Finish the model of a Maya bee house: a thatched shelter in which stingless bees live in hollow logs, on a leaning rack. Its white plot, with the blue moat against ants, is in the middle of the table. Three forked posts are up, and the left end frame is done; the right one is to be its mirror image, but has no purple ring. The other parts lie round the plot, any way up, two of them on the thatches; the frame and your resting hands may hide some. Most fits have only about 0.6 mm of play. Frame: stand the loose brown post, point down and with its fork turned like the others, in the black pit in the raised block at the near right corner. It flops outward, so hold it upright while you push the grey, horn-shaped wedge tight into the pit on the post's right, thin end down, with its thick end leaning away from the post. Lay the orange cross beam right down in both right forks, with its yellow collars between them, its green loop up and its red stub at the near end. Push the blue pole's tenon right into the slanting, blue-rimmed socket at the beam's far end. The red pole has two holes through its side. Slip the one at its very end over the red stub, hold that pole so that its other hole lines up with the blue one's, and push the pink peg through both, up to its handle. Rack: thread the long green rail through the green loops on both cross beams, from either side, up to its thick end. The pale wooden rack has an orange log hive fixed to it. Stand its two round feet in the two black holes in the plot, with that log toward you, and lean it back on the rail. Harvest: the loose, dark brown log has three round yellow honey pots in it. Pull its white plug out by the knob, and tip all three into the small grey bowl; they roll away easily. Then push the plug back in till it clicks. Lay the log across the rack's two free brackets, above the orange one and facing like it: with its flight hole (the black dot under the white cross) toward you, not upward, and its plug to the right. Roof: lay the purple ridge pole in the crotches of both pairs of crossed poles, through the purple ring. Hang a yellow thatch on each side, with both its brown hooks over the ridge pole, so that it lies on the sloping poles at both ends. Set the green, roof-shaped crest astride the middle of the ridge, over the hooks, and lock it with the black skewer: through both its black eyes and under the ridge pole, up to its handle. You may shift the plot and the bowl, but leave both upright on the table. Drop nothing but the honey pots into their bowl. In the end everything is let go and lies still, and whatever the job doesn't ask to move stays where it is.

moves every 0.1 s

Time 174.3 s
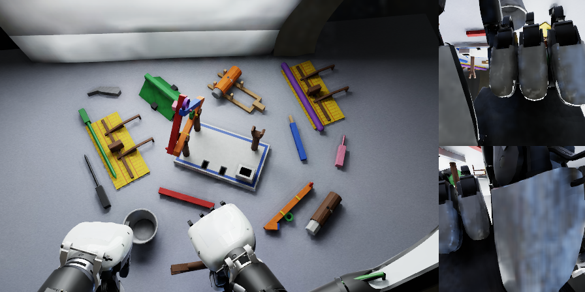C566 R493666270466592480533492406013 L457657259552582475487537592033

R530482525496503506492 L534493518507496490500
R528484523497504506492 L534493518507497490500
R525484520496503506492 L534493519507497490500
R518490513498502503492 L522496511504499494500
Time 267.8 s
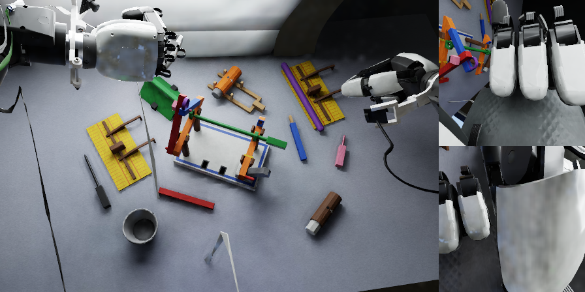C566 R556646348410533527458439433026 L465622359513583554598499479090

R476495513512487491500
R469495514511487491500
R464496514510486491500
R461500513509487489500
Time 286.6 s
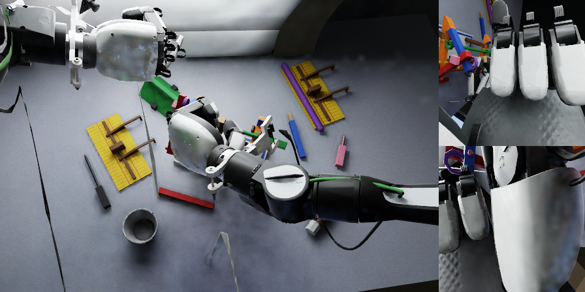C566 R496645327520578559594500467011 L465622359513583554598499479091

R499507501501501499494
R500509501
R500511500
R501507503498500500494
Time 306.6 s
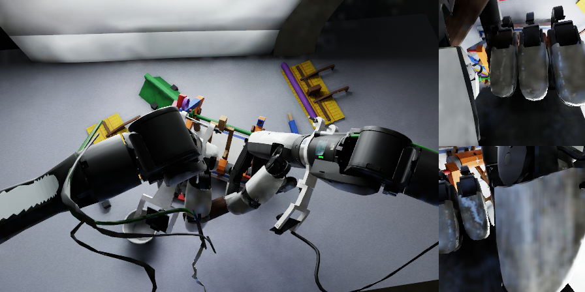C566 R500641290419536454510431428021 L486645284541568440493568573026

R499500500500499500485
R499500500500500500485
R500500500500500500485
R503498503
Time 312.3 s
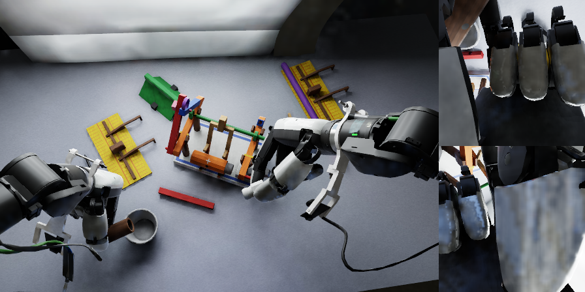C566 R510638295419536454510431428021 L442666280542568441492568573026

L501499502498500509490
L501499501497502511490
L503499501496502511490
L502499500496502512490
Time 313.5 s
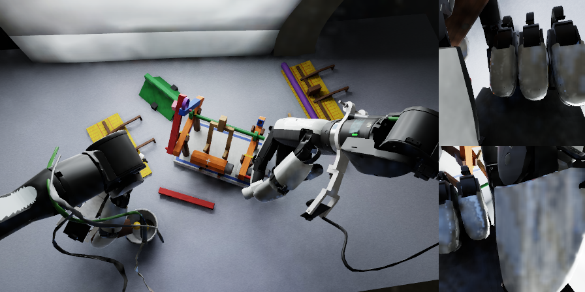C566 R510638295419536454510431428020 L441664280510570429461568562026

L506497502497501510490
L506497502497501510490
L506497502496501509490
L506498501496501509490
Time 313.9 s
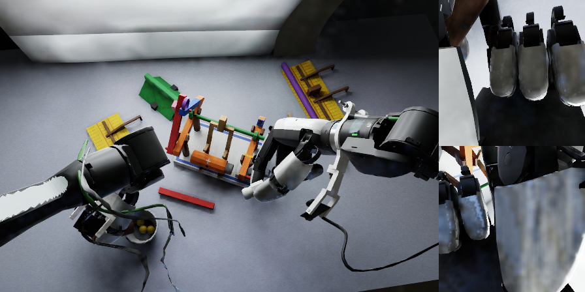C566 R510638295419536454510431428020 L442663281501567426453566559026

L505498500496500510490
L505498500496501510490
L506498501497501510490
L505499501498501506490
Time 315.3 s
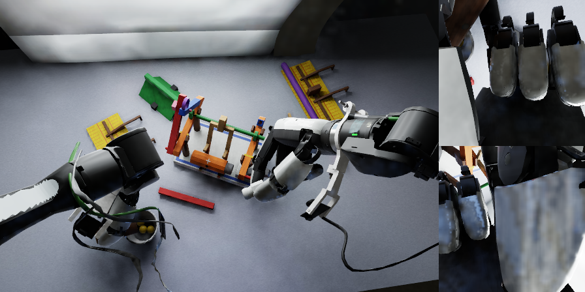C566 R510638295419536454510431428020 L444664281508569428461569562026

L493504497507499481490
L494503497506499481490
L494503498506499481490
L497501499507498481490
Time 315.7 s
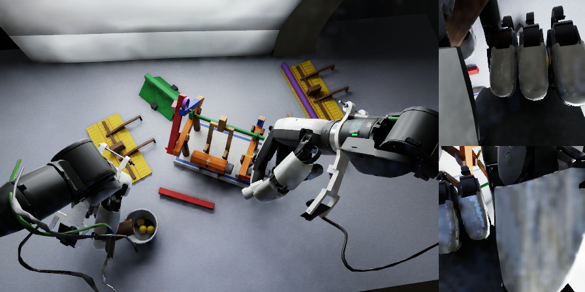C566 R510638295419536454510431428020 L442666280526571434479571568026

L499500500507498481490
L508494502506498484490
L517490504506498487490
L528486504504500492490
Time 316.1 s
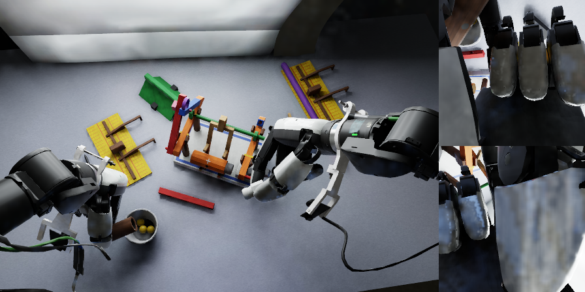C566 R510638295419536454510431428020 L445664280540570440491568573026

L535484502501501496490
L535485501
L536485501
L536484501
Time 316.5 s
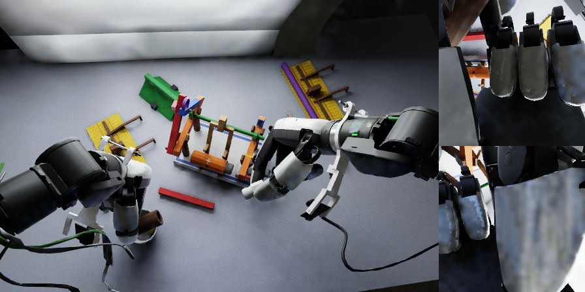C566 R510638295419536454510431428020 L458658282542569441492568573026

L536483502
L536483502
L537483503
L534484502
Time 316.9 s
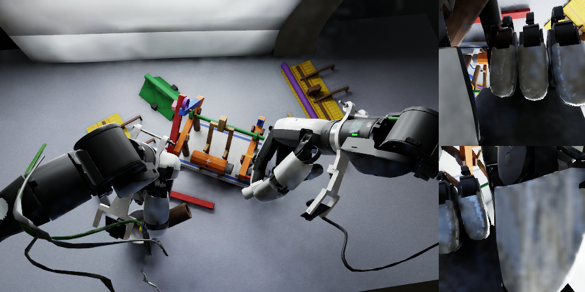C566 R510638295419536454510431428020 L471651283542569440493568573026

L522490501
L518492501501501501490
L517492502
L518491501
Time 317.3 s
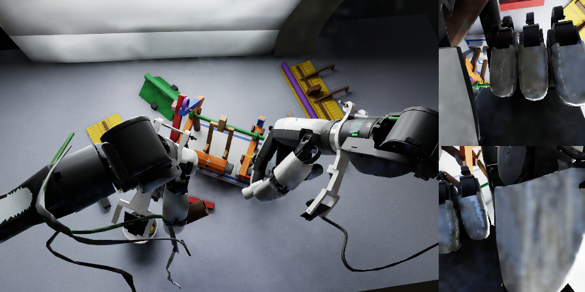C566 R510638295419536454510431428020 L478648284541569441492567573026

L517492501
L512494501
L508497501
L507497500
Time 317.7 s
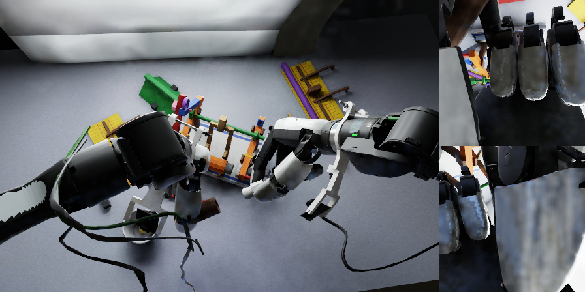C566 R510638295419536454510431428020 L482646284540570441493567574026

L507496500
L508496500
L509496500
L509496501
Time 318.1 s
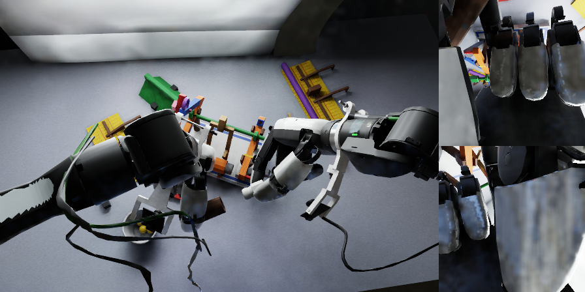C566 R510638295419536454510431428020 L484645284540570441493567574026

L506497501
L504498500
L502499500
hold
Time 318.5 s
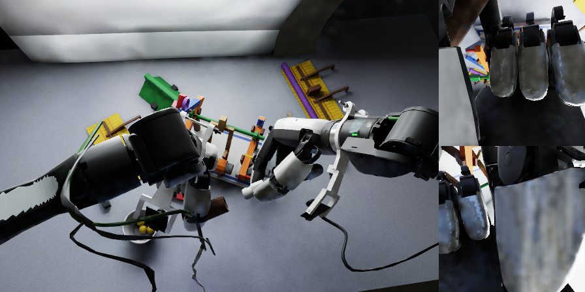C566 R510638295419536454510431428020 L485645284540570441493567574026

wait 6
R496502497
R492504494499499500490
R491505493
R490504494
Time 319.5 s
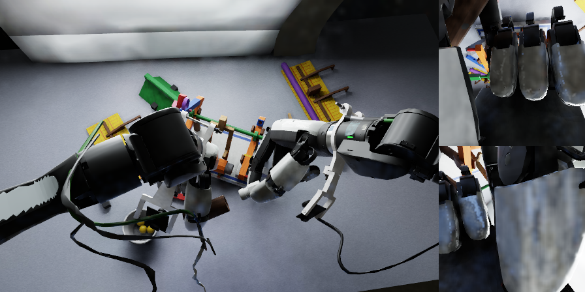C566 R509638294419536454510431428020 L485644284540570441493567574026

R490503495
R490502495
R490502494501499500490
R491503494
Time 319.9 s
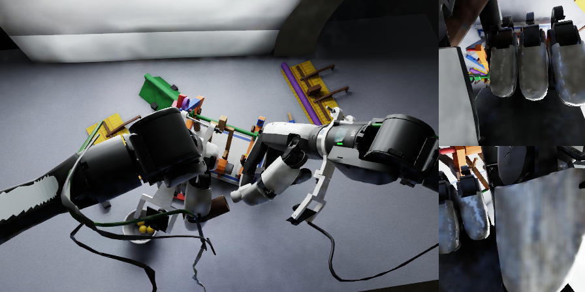C566 R506639293418536455510432428020 L485644284540570441493567574026

R492504494
R493504496
R493500496
R492497496500500501490
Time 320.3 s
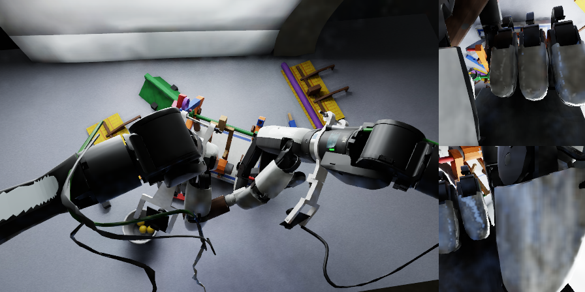C566 R503640292418536455510431428020 L485644284540570441493567574026

R493500496
R494503496
R494504496
R495502497
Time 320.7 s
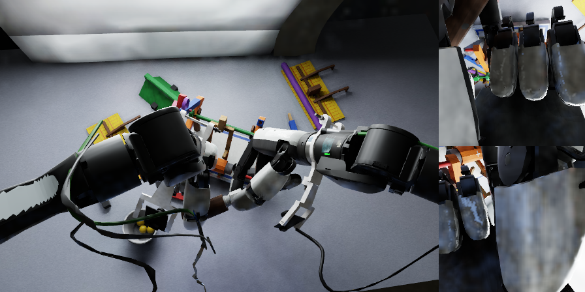C566 R502640292418536455510432428020 L485644284540570441492567574026

R497501497
R498500498
R498500498
R498500498
R499501498
R499500498
R499500498
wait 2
R497501498
R494502497499500499490
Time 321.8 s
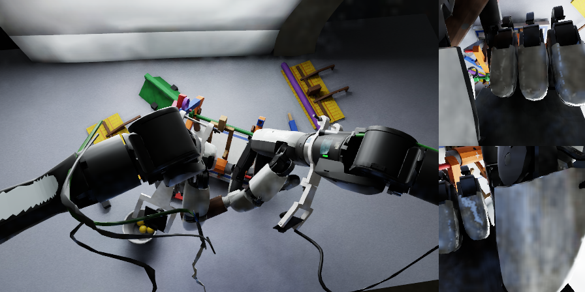C566 R501640291418536455510432427020 L484645284540570441492567574026

R492502496
R492502496
R493502497
R492502496
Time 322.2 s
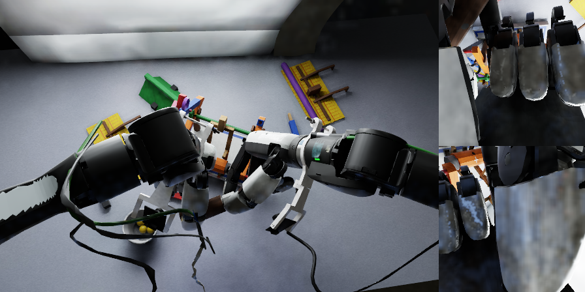C566 R499641291418537456509432427020 L484645284539570441491567574026

R494502496 L502499500
R496501496 L504499499
R499499498 L504499500
R501498500500499501490 L504499500
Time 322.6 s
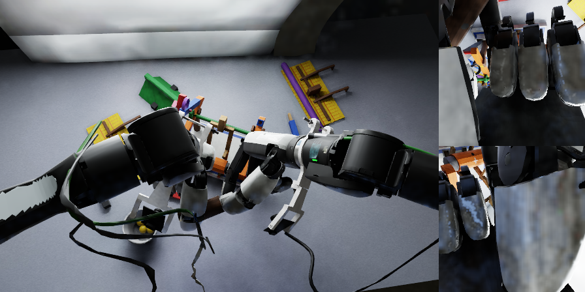C566 R499641291419537455509432427020 L483645284539570441491567573026

R502497502 L504499500
R502497503 L502499500
R503496503
R505497504
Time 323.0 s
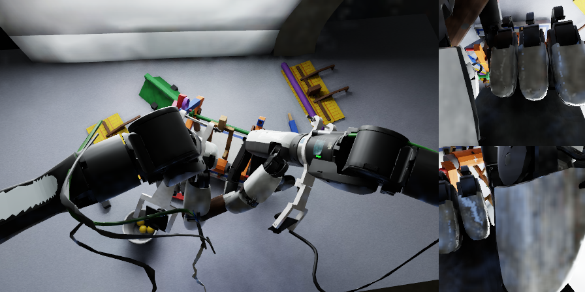C566 R500640291419537454510432428020 L485644284541570441492567574026

R505497504 L498501499
R504498504 L497501500
R502499503 L495501500
R502499503 L495501500
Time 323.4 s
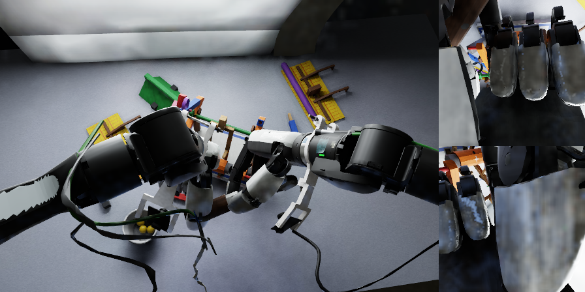C566 R500640291419536454511431428020 L486644284541569441493567574026

R502499503 L495501500
R502499503 L496501500
R501500502 L496501500
L497501500
L498501500
hold
L499500501500501500523
L499500501500501500523
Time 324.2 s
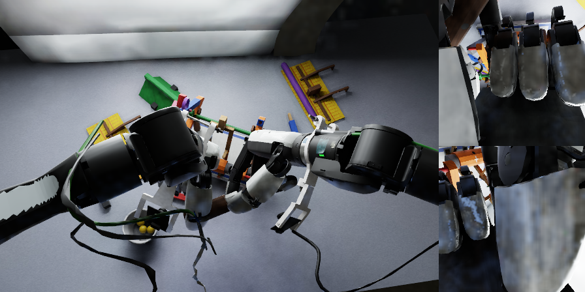C566 R500640291419536454511431428020 L486644284540570441494567574029

L500500500500500500518
L500500500500500500510
L500500501500500500507
L500500500500500500506
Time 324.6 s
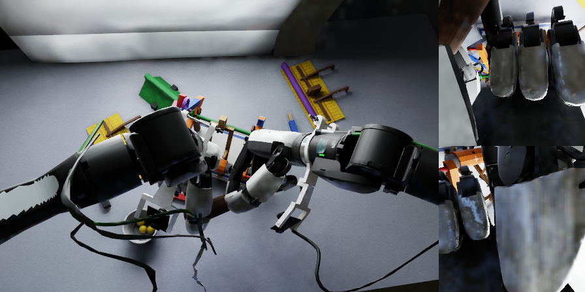C566 R500640291419536454511431428020 L486644284540569440494567574037

L500500500500500500505
L500500500500500500505
L496495505500500500505
L492490510
L490487513
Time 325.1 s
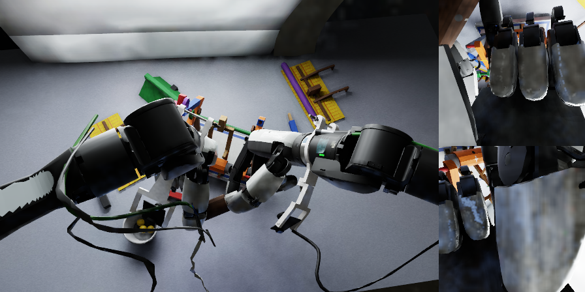C566 R500640291419536454511431428020 L484642286540569440494567574038

L490487513500499499500
R502499499504503498490 L490493508498500494500
R503498498508505495490 L489499505496501490500
R504497495509503494490 L489503503494500486500
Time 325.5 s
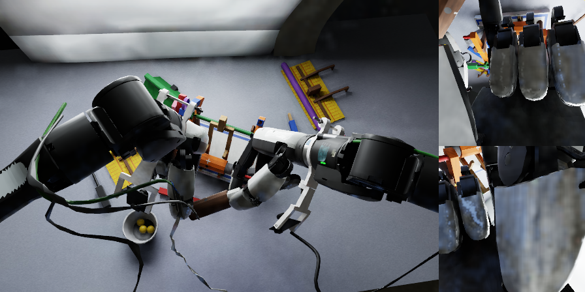C566 R501640292418542461503436423020 L480639289543564437503569572038

R502495494508503495490 L489506502492499484500
R501496495505502498490 L493507505488499486500
R501498496 L496508508486500488500
R500500498 L504506509486502492500
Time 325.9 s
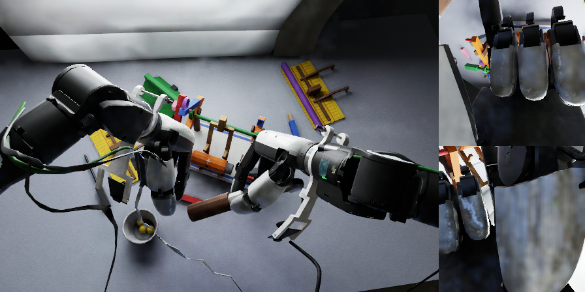C566 R502639291418546466500441420020 L476642291551545427517578560038

L511503506488502495500
L513501504489504497500
L509500501493503499500
L508500499493502500500
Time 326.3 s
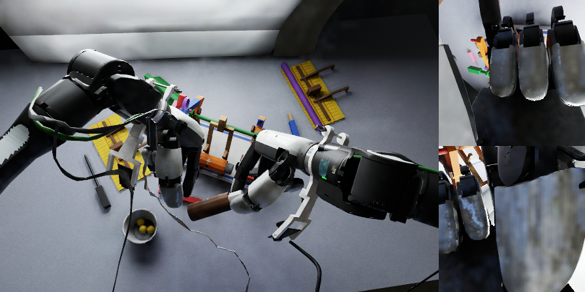C566 R502639291418546466500441419020 L480643293550534420523584550038

L507499498492502501500
L508500498491502501500
L507500498494502500500
L504500499
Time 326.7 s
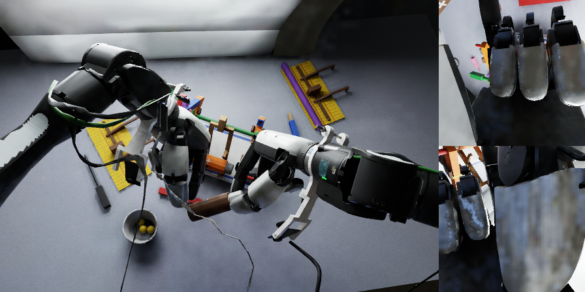C566 R502639291418546466500441419020 L482643292548527417523588542038

hold
hold
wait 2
R503492495497504498490 L488493501506499498500
R506484491493509496490 L476486502511499496500
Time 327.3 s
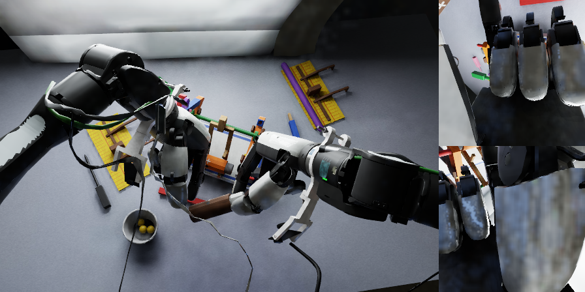C566 R503638290418547467496438421020 L480641292548529417525586545038

R511483496491513495490 L467482502515500495500
R514486503490515495490 L465483502517502495500
R514492507488515496490 L473490500518504494500
R513495509487514496490 L482496498517505492500
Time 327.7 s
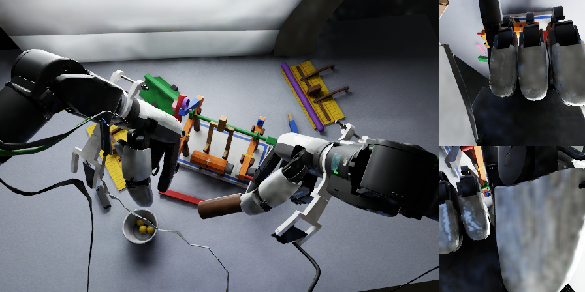C566 R507633289416548476478428435020 L469636292545545423534571562038

R510499508487513497490 L489502495517504491500
R507500507486513497490 L493506492516502491500
R502502504485512498490 L496506489516499490500
R499502503485512498490 L498503488516496490500
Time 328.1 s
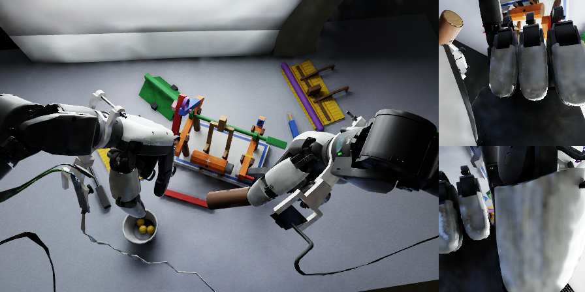C566 R510634291413547482465418456020 L468638289548556433544550574038

R494504500485512497490 L501498488516493490500
R492505498485512496490 L502495488517492490500
R489507495487512496490 L504491488517490490500
R487507493488513496490 L505488489515488491500
